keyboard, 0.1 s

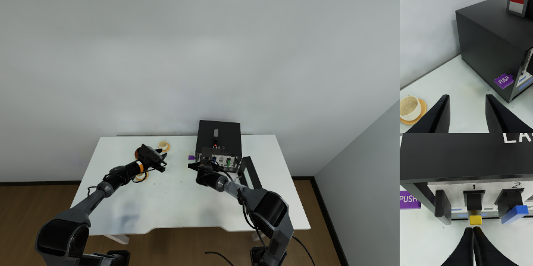R 36 786 450, 6 76 64, 100 1 -10, 0. L -174 712 465, 56 39 73, 78 5 -63, 29. Camera 945, 1 77 64, 100 -1 0

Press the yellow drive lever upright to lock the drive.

R> w1
